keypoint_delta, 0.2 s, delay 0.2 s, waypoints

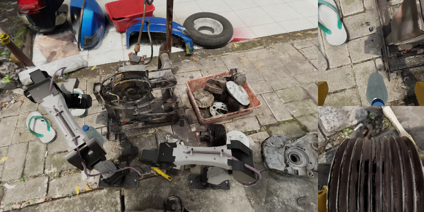R 40 823 229, 14 94 31, 97 -7 -24, 83. L -388 628 431, 1 88 47, 100 0 -3, 94. Camera 939, -2 84 54, 100 2 0

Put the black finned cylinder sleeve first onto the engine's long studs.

R505464502463480496437504552 L500500500
